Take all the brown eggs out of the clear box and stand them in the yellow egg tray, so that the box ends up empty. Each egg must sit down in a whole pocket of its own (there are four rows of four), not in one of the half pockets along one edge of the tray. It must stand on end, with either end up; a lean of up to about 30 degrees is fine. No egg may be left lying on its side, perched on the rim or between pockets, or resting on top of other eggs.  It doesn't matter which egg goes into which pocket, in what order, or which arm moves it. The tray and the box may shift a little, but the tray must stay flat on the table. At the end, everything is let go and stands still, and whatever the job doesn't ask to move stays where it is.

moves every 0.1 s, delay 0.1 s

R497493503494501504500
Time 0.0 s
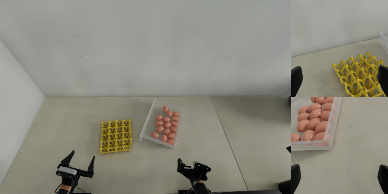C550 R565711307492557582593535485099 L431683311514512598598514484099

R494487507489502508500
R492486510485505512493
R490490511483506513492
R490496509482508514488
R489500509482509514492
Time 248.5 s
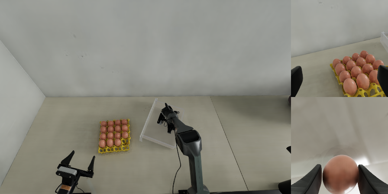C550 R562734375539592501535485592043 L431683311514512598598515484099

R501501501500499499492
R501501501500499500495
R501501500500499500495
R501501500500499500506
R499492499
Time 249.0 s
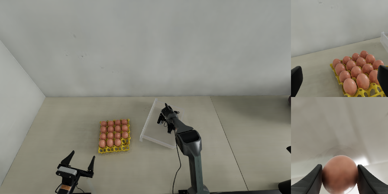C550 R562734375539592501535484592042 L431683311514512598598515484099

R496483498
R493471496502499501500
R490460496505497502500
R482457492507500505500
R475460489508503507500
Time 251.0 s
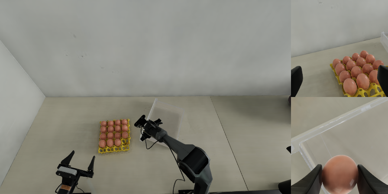C550 R514712355506592538569468565043 L431683311514512598598515484099

R455490487513507513500
R455490487513508513500
R455491487513508513500
R456492486515509514500
R456496486515509515500
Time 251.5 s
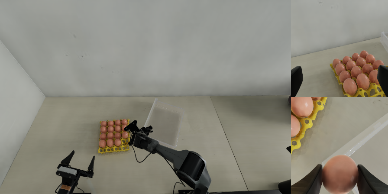C550 R498710350498585553579469553043 L431683311514512598598515484099

R459498487515509514500
R463499489514509513500
R470498491512508511500
R476498493511507510500
R483497496510507509500
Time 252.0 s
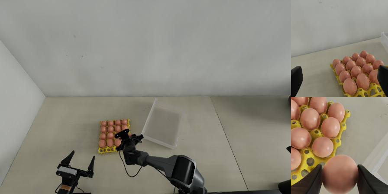C550 R483711344489573567588475541043 L431683311514512598598515484099

R487496498509507508500
R490496498508507507500
R494497498507506505500
R495497499506505504500
R495498499506504503500
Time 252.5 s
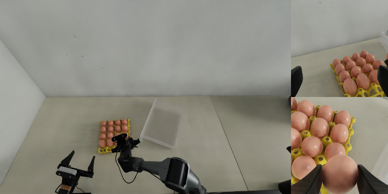C550 R477713342487565575593482532043 L431683311514512598598515484099

R495500499506505503500
R496500499506504503500
R498497500505504502500
R500494501504503501500
R502494502503502500500
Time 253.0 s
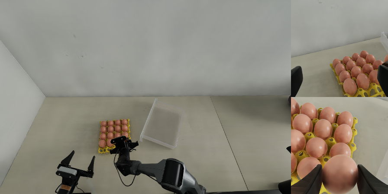C550 R475715341487562578594484529043 L431683311514512598598515484099

R501494502502502500500
R501494501
R501495501
R500496501
R499497500
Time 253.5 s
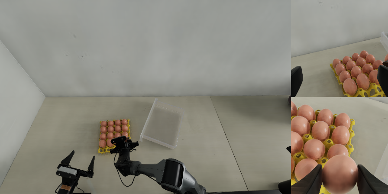C550 R476714342488560579595483527043 L431683311514512598598515484099

R499498500
hold
hold
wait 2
R500510506
R500519511
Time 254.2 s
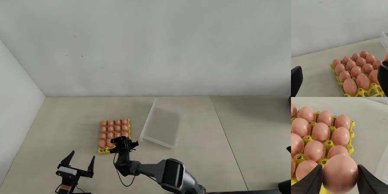C550 R475713342488560579595483527043 L431683311514512598598515484099

R499525513
R499527514
R498523509
R498520505
R498515502
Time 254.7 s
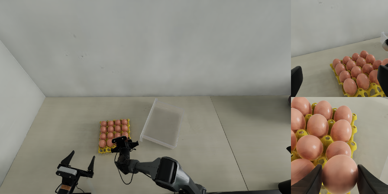C550 R475722345489560579595483526043 L431683311514512598598515484099

R499512501
R500509501
R501508501
R501506501500499500514
R501505500500499500506
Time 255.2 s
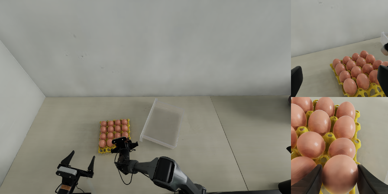C550 R475724346488559580595484526046 L431683311514512598598515484099

R502505500
R501506500
R501506499
R501504499
R501502500
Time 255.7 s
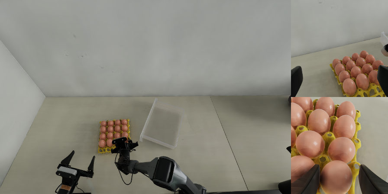C550 R475725346487559580595484527049 L431683311514512598598515484099

R499495498
R497487496
R496476494
R495466493
R513459490499502500500
R531455487500504499500
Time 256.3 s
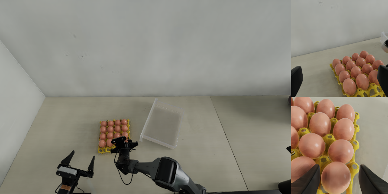C550 R475720344488561579595483528049 L431683311514512598598515484099

R543463487498507497500
R546472488497509495500
R544479489496510495500
R544482489495510495500
R544482489495510496500
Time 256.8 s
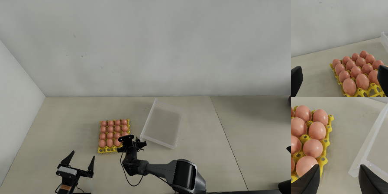C550 R491708339498564577596480520049 L431683311514512598598515484099

R545483490495510496500
R545483490494510496500
R546484490493509496500
R545485489492509497500
R545486489492508497500
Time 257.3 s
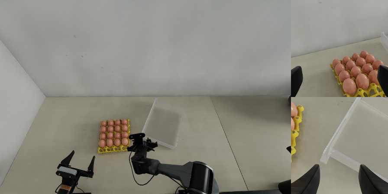C550 R508701336510570570597476510049 L431683311514512598598515484099

R545486488491508498500
R545487488491508499500
R545487488491507500500
R545488488490507501500
R544488488490506501500
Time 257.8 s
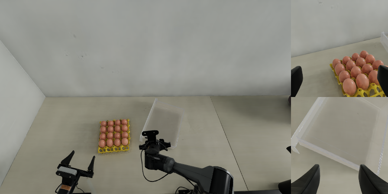C550 R526696332517578561597477503049 L431683311514512598598515484099

R543488487490505503500
R543489486491504505500
R542490486491503506500
R541490487493501507500
R539490488495499509500
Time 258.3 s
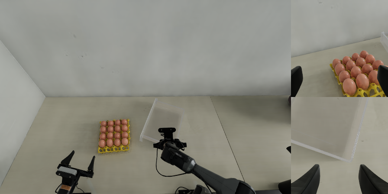C550 R545692328517585549598482498049 L431683311514512598598515484099

R538491488497497510500
R532491490500496510500
R526492493503495509500
R520493495504495507500
R511494498504495506500
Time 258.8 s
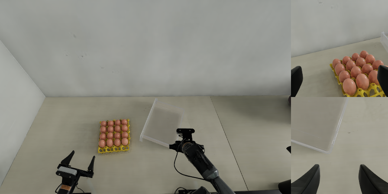C550 R559690325507588547600492499049 L431683311514512598598515484099

R508494499504495505500
R507494499505496504500
R506494500505496504500
R505495500505497503500
R504495501505497503500
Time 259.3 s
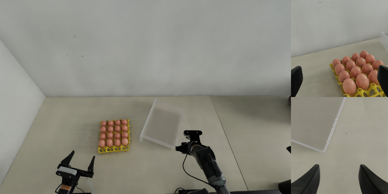C550 R565690323501587549600498502049 L431683311514512598598515484099

R502494502505497503500
R503495502506497503500
R503496502507497503500
R501496502506497502500
R499495503505497501500
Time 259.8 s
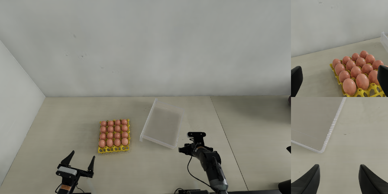C550 R567690322498585552600500504049 L431683311514512598598515484099

R497494504504498501500
R497494504504499501500
R497494503504499501500
R497494503503499501500
R498495503
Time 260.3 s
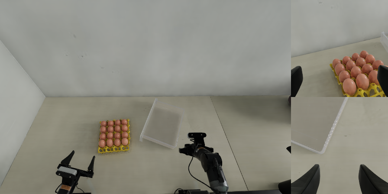C550 R567690323497584554600500506049 L431683311514512598598515484099

R499497502
R500497502
R500497502
R500498501
R500498501
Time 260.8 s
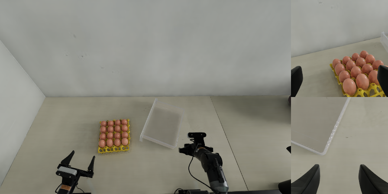C550 R567689323496583555600501506049 L431683311514512598598515484099

hold
hold
hold
hold
hold
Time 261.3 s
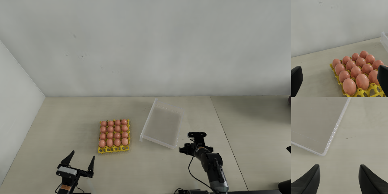C550 R567689323496583555600501506049 L431683311514512598598515484099

hold
hold
hold
hold
hold
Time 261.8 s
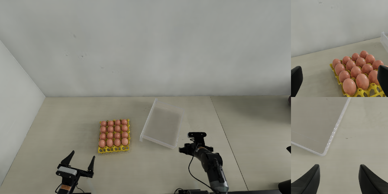C550 R567689323496583555600501506049 L431683311514512598598515484099

hold
hold
hold
hold
hold
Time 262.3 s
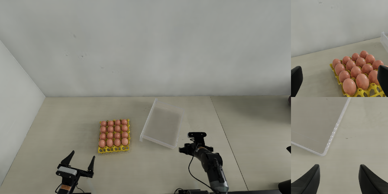C550 R567689323496583555600501506049 L431683311514512598598515484099

done
